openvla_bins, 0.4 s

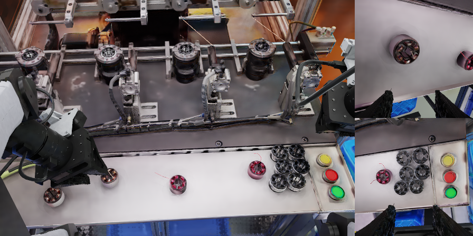R 256 16 538, -8 39 92, 99 16 3, 37. L -154 103 598, 44 48 76, 87 -43 -24, 41. Camera 622, 0 -60 -80

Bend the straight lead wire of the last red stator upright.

128 128 128 128 128 128 101 128 128 128 129 128 128 112
